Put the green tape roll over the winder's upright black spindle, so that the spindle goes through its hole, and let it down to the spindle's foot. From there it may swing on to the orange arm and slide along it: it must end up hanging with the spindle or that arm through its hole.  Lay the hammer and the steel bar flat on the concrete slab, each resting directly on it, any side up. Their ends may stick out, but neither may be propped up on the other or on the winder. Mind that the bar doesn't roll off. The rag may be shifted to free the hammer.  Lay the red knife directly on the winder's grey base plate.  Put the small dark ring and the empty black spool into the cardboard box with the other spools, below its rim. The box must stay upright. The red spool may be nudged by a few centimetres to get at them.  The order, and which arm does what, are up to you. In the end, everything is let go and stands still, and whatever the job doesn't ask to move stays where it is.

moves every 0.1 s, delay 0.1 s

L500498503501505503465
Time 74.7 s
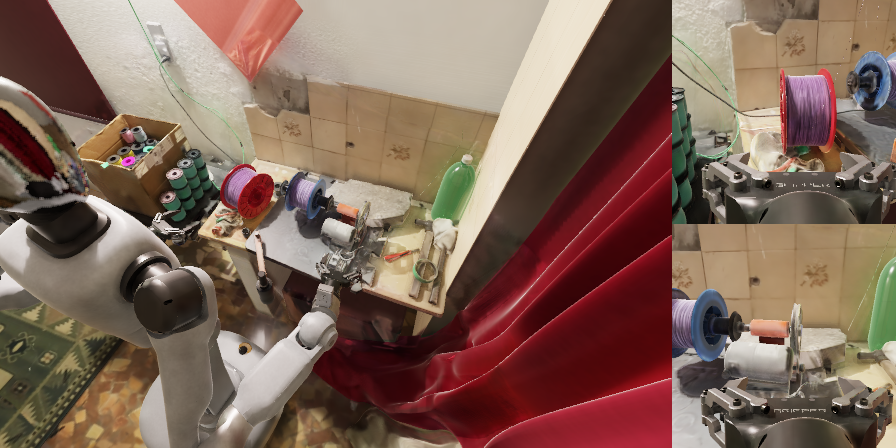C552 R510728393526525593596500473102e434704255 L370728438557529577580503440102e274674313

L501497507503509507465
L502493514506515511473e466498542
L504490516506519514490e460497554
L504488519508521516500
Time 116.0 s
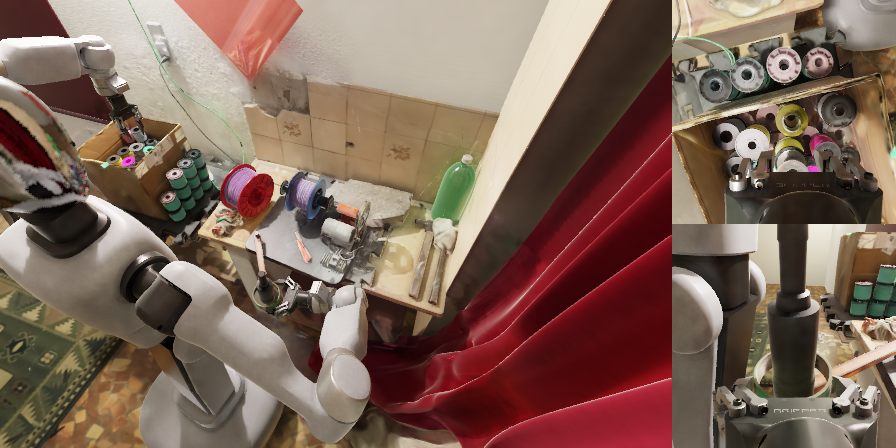C552 R445744368410535525526497597088e502665276 L318692499497600506443503418046e284588420

R500507501
R500502500
R501501500500499500515
R501501500500499500515
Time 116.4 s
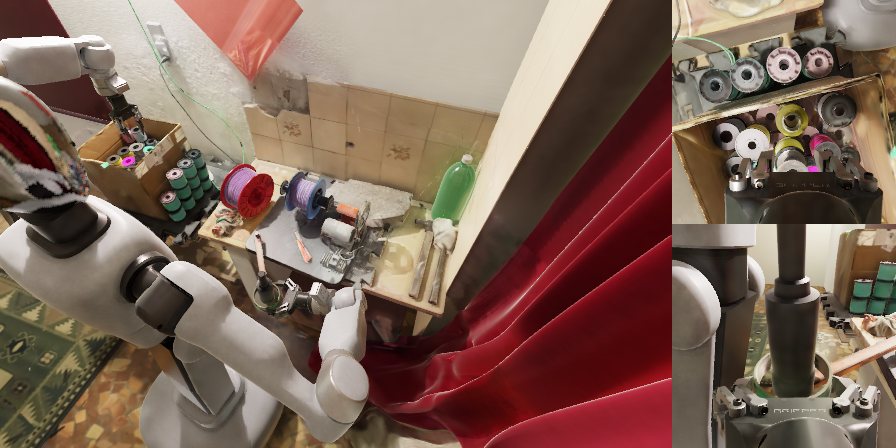C552 R445747368410535525526497597088e502667277 L318692499497600506443503418046e284588420

R501500501500500500513
R501500500500500500505
hold
hold
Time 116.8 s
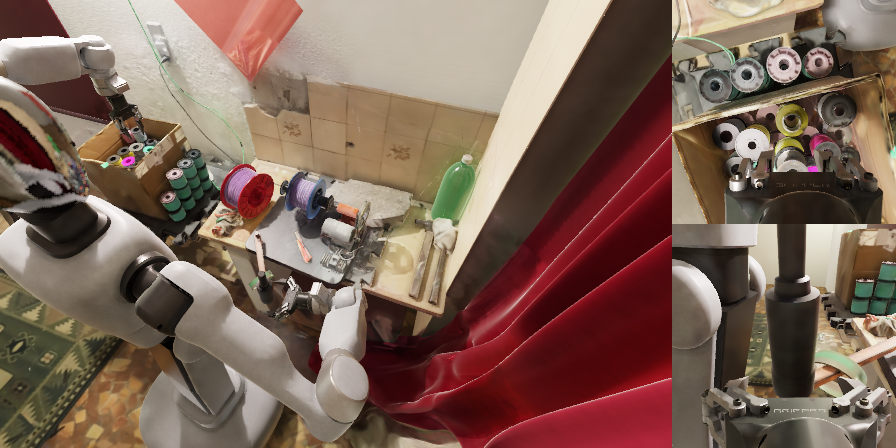C552 R445747368409535525525497597101e502668277 L318692499497600506443503418046e284588420

hold
hold
hold
hold
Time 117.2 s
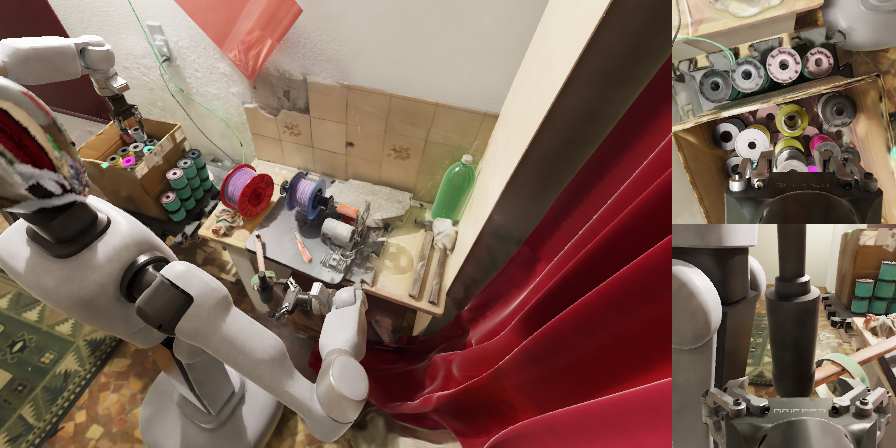C552 R445747368409535524525497597101e502668277 L318692499497600506443503418046e284588420

hold
hold
hold
R512495497
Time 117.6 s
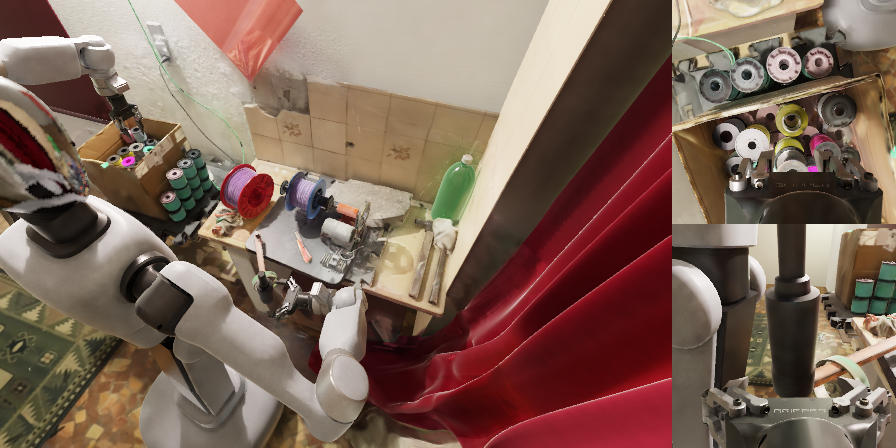C552 R445747368409535524525497597101e502668277 L318692499497600506443503418046e284588420

R524490494
R540485492
R547481492
R553488499498506497500
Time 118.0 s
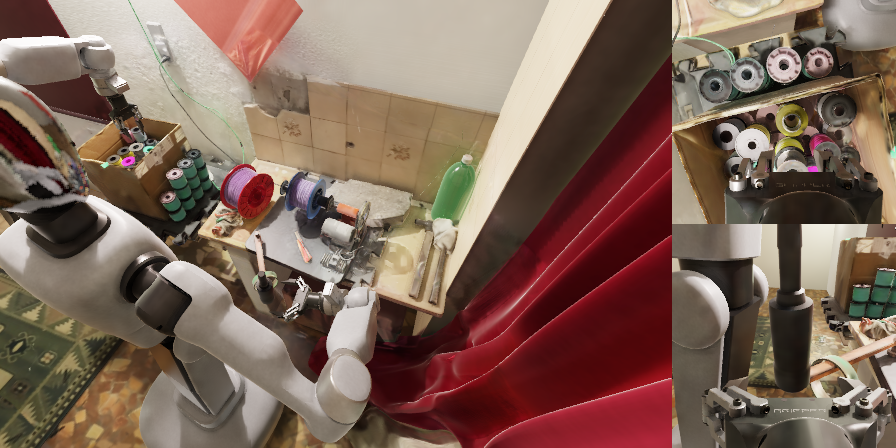C552 R456741365409533524524497597101e502664276 L318692499497600506443503418046e284588420

R554495505496511495500
R558505509493516493460
R563512513491521491460
R565514513489523491460
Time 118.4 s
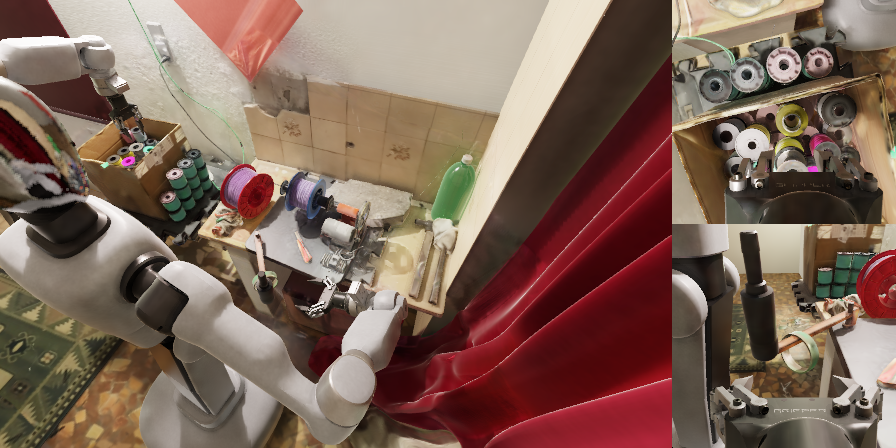C552 R479740368417542537542501591082e503658275 L318692499497600506443503418046e284588420

R566513512489523491463
R566510513489523492475
R566508512489523492487
R566505512490523492500
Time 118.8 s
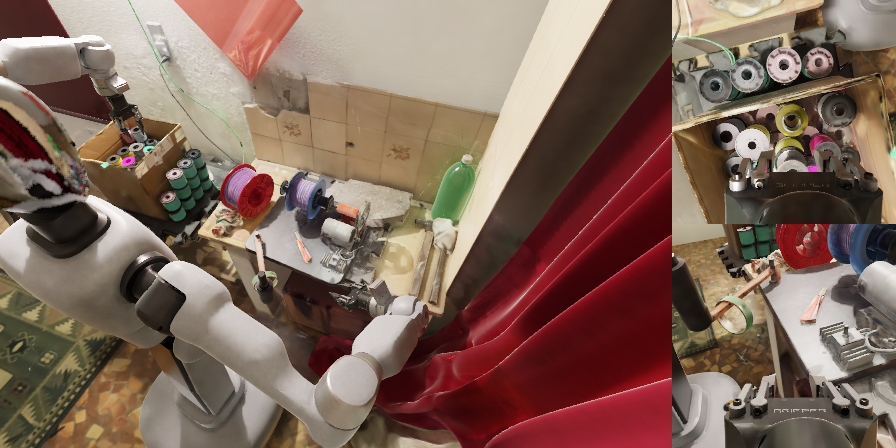C552 R506745374440559554571508570037e503653273 L318692499497600506443503418046e284588420

R565503512490523493500
R566503513491524492500
R566502515493524490500
R564502515495523489500
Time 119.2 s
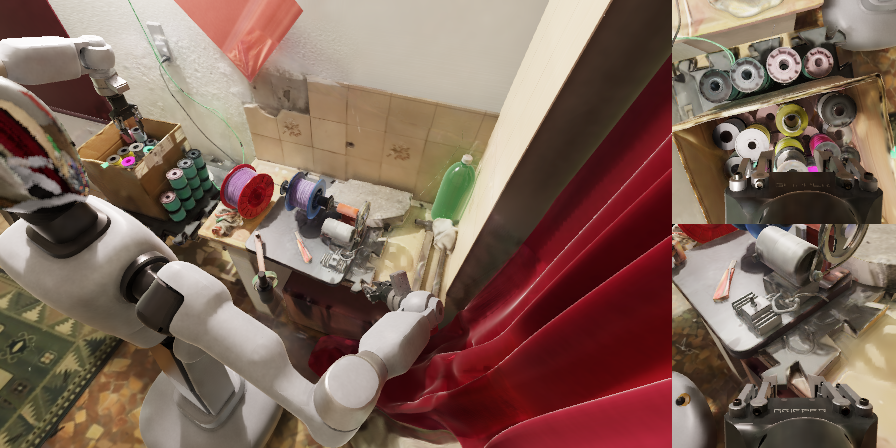C552 R533747379468572561592506539036e503652274 L318692499497600506443503418046e284588420

R563501516496523489500e499512502
R562502516496523489500e500519505
R560503517498523488500
R557503517499521488500
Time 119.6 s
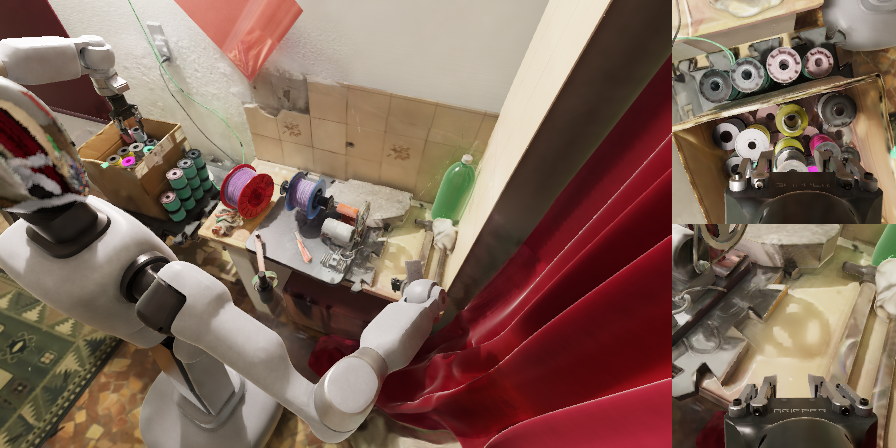C552 R561747384504579561599491505036e504657275 L318692499497600506443503418046e284588420

R553502517499520489500
R539501514499515492500
R525500511500510494500
R514499505500505497500
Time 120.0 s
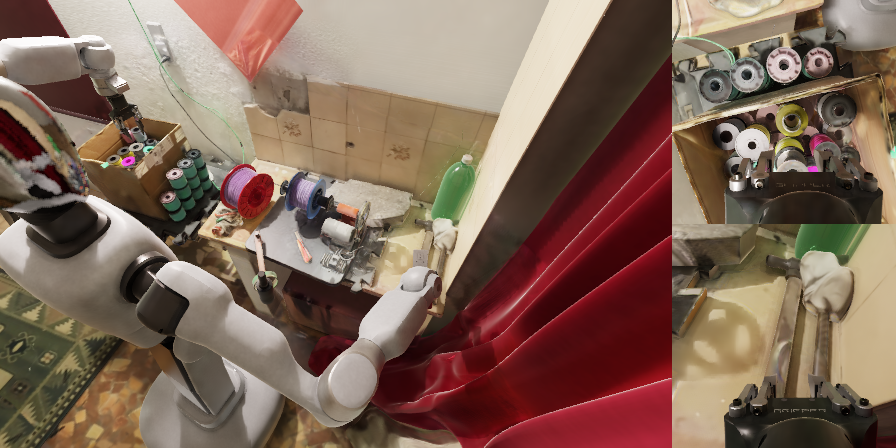C552 R579748390531577555595476480036e504665280 L318692499497600506443503418046e284588420

R503500502
hold
R499502499
R499502499
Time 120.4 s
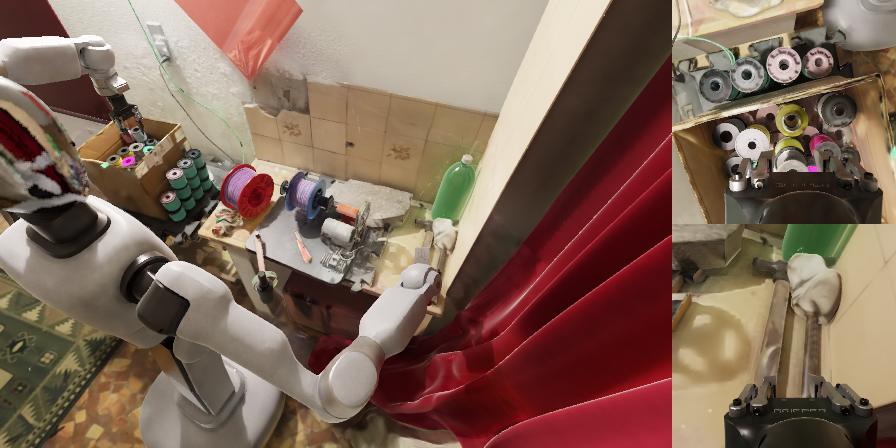C552 R582747391534577555594475477036e504668283 L318692499497600506443503418046e284588420

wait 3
R511510504499504500500
R523518508499508499500
R527522512500510499500
R528523511500509500500
R520520510500505500500
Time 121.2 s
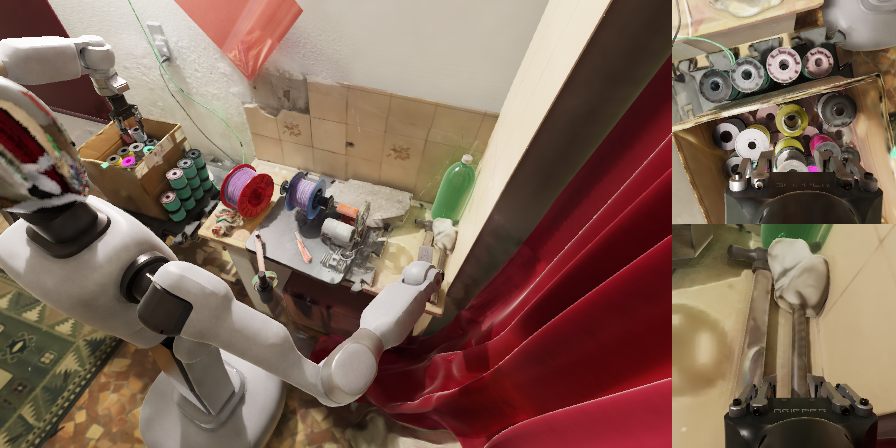C552 R590755394540577550591473468036e504675290 L318692499497600506443503418046e284588420

R513517508
R509513506
R507510505e503500513
R505504502e503497507
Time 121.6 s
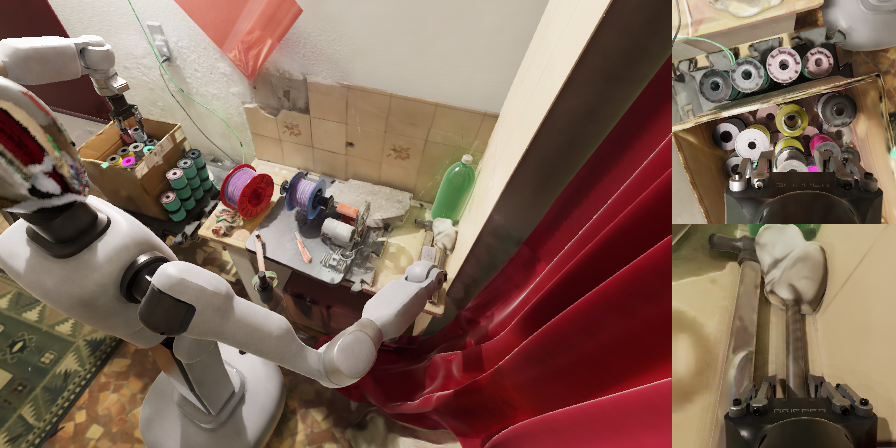C552 R594762397541577548590473466036e504680299 L318692499497600506443503418046e284588420

R504500500
R502500499500500500465
R501500500500500500465
R500500501500500500477
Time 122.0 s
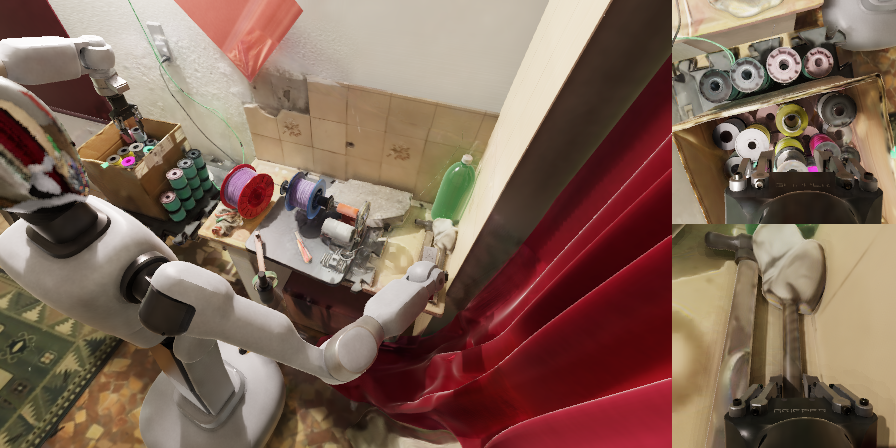C552 R595763397541577548590473466023e505680300 L318692499497600506443503418046e284588420

R500500501500500500478
R500500501500500500478
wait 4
R498494497
R496489493
R494480498
R496471506
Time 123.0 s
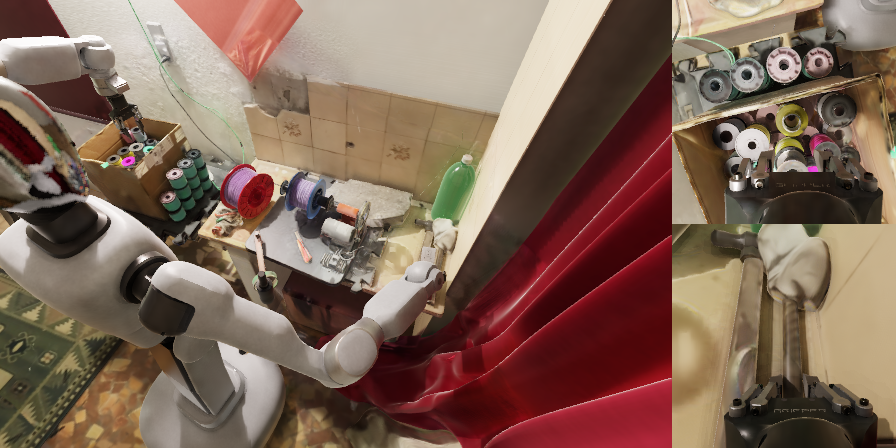C552 R593762396540578547590474466023e505679298 L318692499497600506443503418046e284588420

R490467529504495499490
R486468544505491499490
R481468553506485500490
R477468557508480500490e508491521
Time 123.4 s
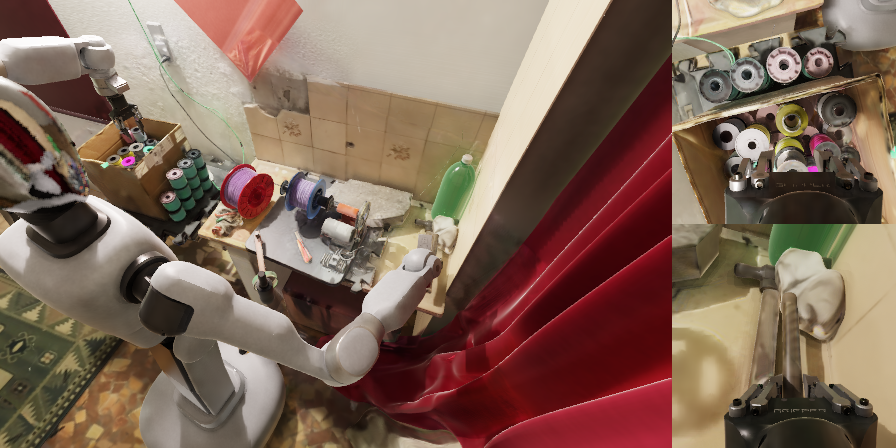C552 R587753407535577553593475474023e506677300 L318692499497600506443503418046e284588420

R479469554507480498490
R480471551505480496490
R475472553502478497490
R474473554499478498490
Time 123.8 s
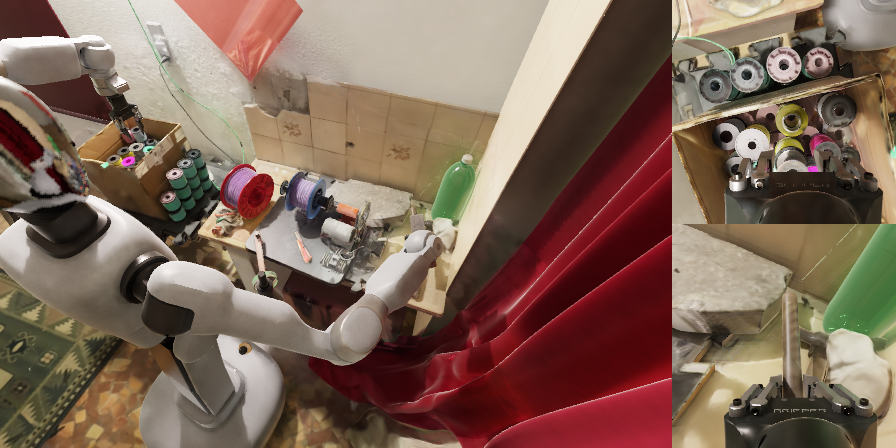C552 R576744429517573566597475503023e508674311 L318692499497600506443503418046e284588420

R475473555497478498490
R475475555496478498490
R477485554498485498490
R481495552499491499490
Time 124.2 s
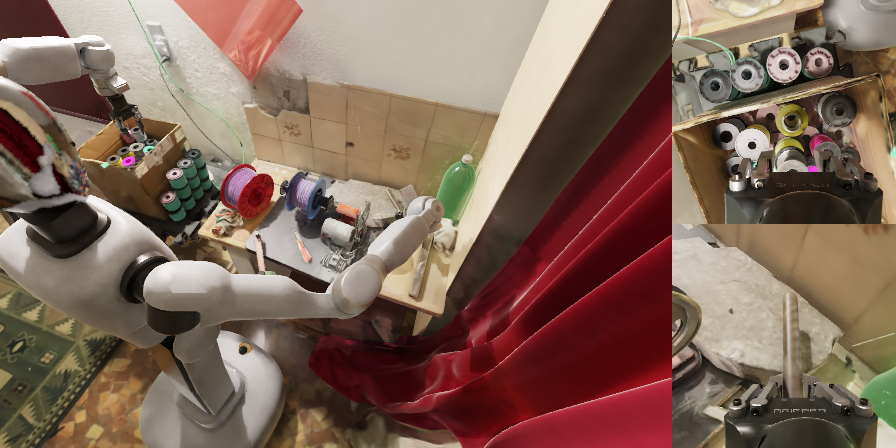C552 R563736451497577564589474536023e508670334 L318692499497600506443503418046e284588420

R485507537499495500490
R492510527
R500511513
R501509507
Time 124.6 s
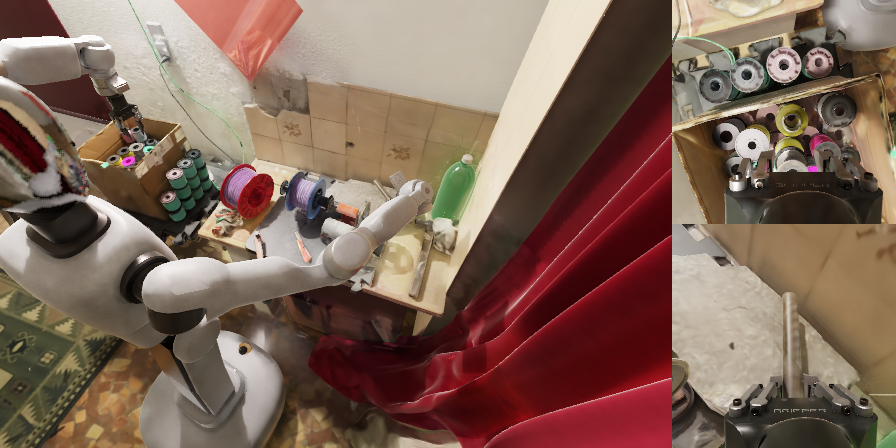C552 R556740465492578563587474543023e503668352 L318692499497600506443503418046e284588420

R501505505
R501505504
R502502502
R502499501
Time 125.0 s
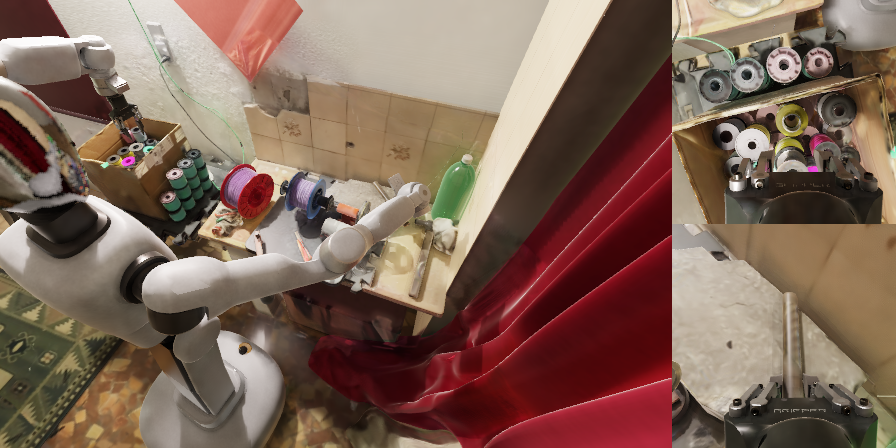C552 R556744467493578563587474542023e501669356 L318692499497600506443503418046e284588420

R502498501501501500514
R502498501501501500513
R501498501501500500510
R502500498
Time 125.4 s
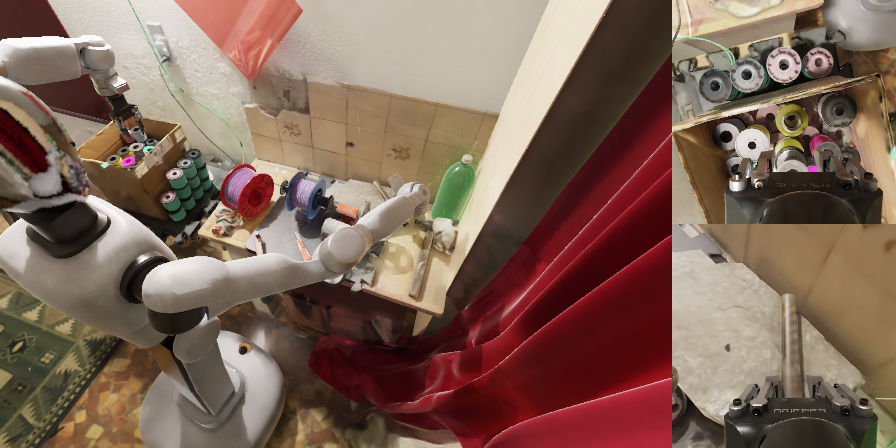C552 R556743468493577564587473542033e501669356 L318692499497600506443503418046e284588420

R502500498
hold
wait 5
R501490493
R502479485
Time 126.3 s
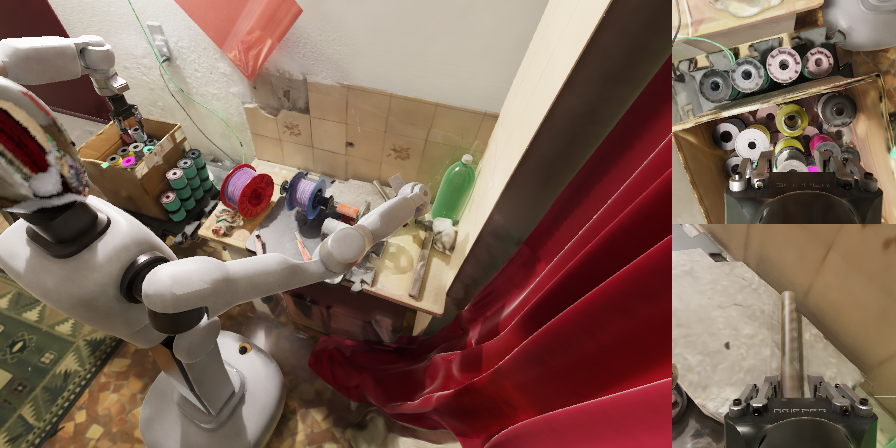C552 R556743467493577563587474542034e502669354 L318692499497600506443503418046e284588420

R508471474502504503508
R510468468504506506508
R521480460506512506505
R529493457506518507500
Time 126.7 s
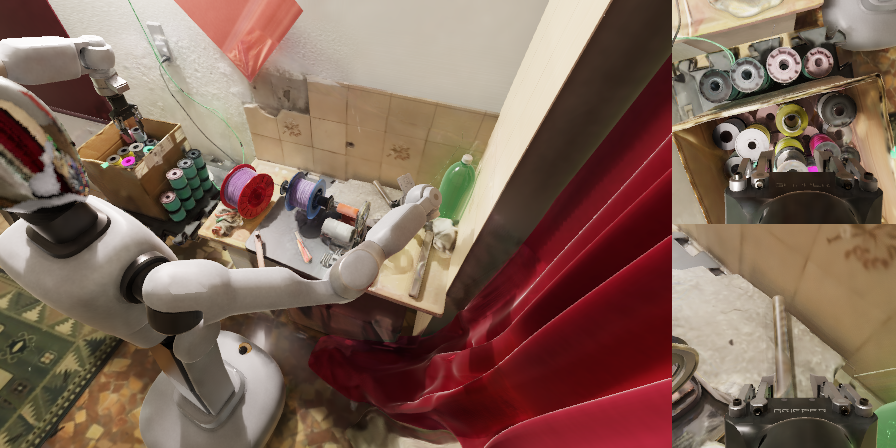C552 R561731456494574567592477533041e508669337 L318692499497600506443503418046e284588420

R532508451503522503500
R536512451502525499500
R531522457499523498500
R530530464497523497500
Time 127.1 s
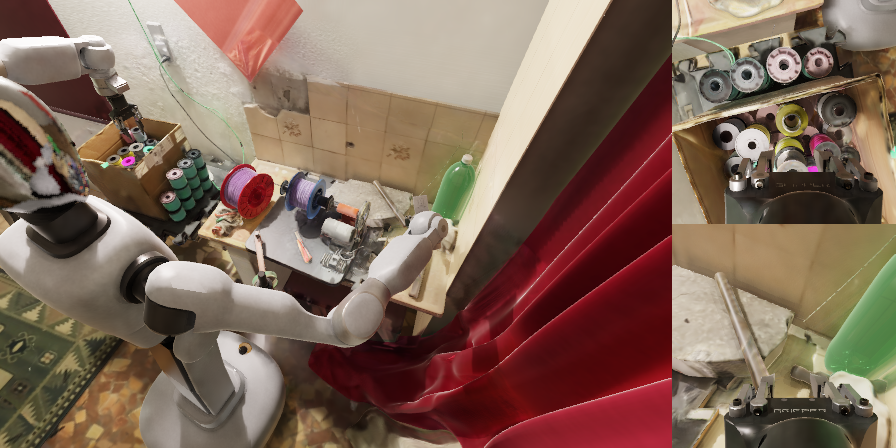C552 R577733436517570569598479498041e509673316 L318692499497600506443503418046e284588420

R521529479497517497500e492518493
R514528489496512498500
R506516498498506499500
R498508501
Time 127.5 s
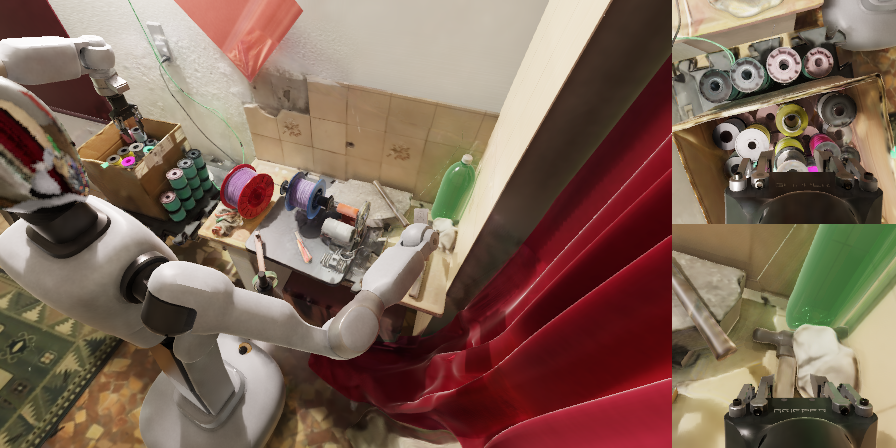C552 R586743427535572560594474476041e507679312 L318692499497600506443503418046e284588420

R500503499
R500503499
R500503499
R500503499
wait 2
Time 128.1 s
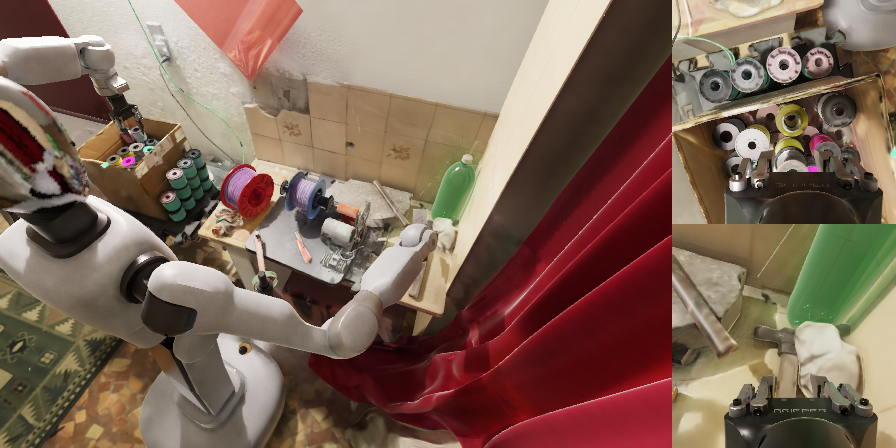C552 R586744427535572560593474476041e506680313 L318692499497600506443503418046e284588420

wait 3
R502514505498504501500
R505528509496508502500
R504534516496508503500
R508533516496507502500
R509523514498504501500
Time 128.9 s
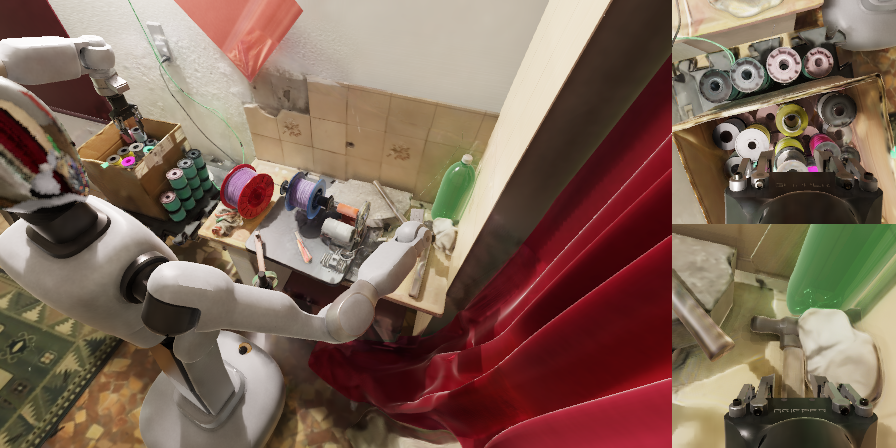C552 R588755432539576552591474469041e504683323 L318692499497600506443503418046e284588420

R508514514
R509508510
R506507509
R503504505
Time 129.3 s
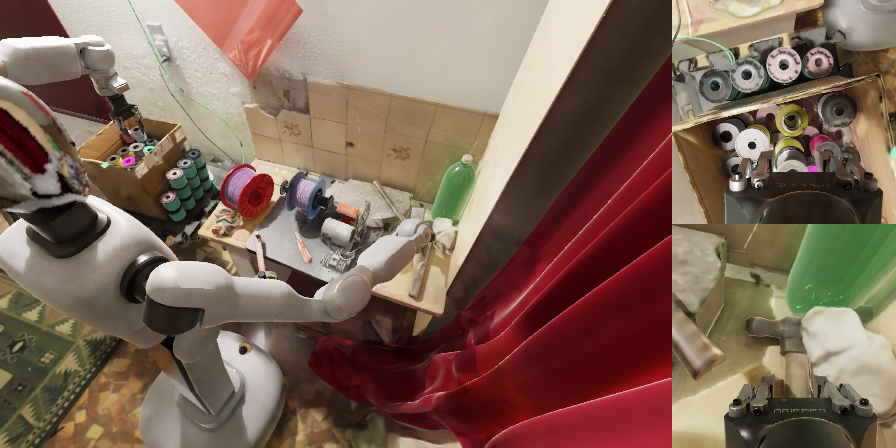C552 R591761437540576551591474467041e502684335 L318692499497600506443503418046e284588420

R501501502
R500499501500500500460
R500499501500500500460
R497500502500500501471
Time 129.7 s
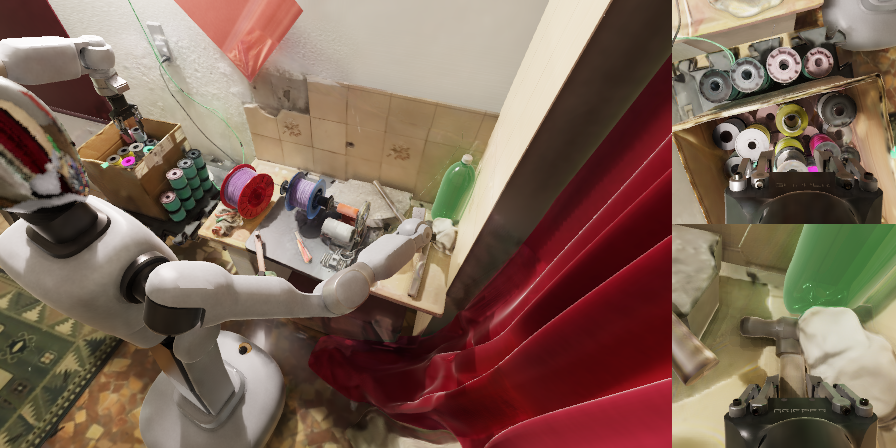C552 R592762437541576550590474466030e502683337 L318692499497600506443503418046e284588420

R497500502500500501471
R497500502500500501471
R498500502
R498500502
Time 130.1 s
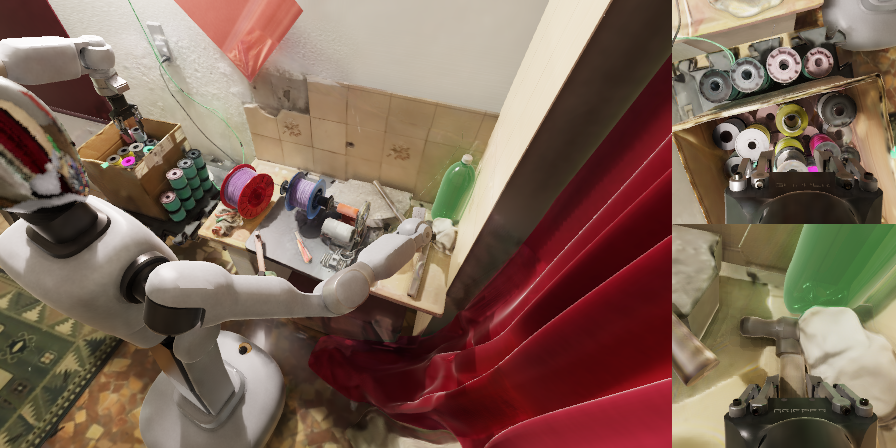C552 R592762437541577550590474466031e502683337 L318692499497600506443503418046e284588420

R498500502
R499500502
hold
hold
hold
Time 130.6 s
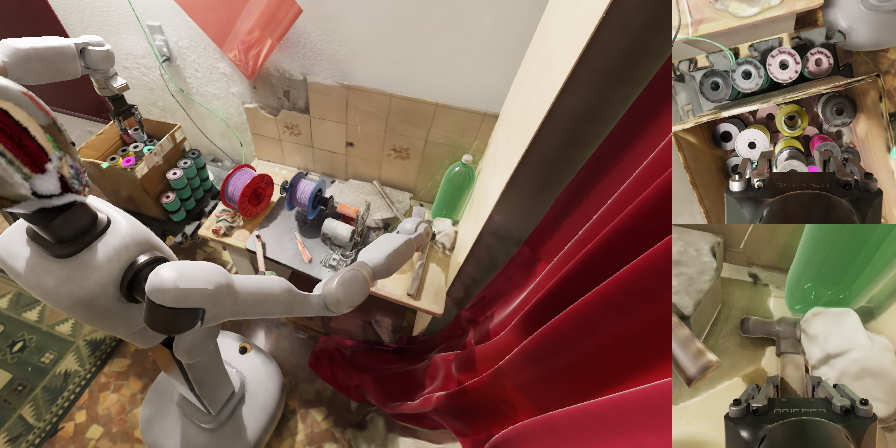C552 R591762437540577550591475466031e502683337 L318692499497600506443503418046e284588420

hold
R498499497500496500490
R497499495500493500490
R499498490500492499490
R501498486500491499490
R501497485499489499490
